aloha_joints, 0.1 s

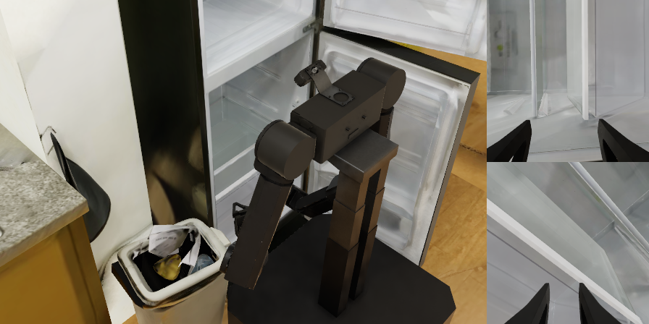R joints 4 -4 19 -46 29 -44 -25, 357 -123 414, 100 -2 -5, 2 -72 69, 24. L joints 0 -24 -63 67 -67 39 -26, 295 89 449, 91 -38 -14, -15 0 -99, 54. Camera -719 1069 2010, 52 -51 -69, -71 -71 0
[-0.008, -0.426, -1.101, 1.165, -1.167, 0.684, -0.460, 0.54, 0.075, -0.066, 0.333, -0.804, 0.510, -0.760, -0.429, 0.24]

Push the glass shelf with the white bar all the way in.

[-0.008, -0.426, -1.101, 1.165, -1.167, 0.684, -0.460, 0.55, 0.193, 0.012, 0.365, -1.041, 0.558, -0.700, -0.313, 0.55]
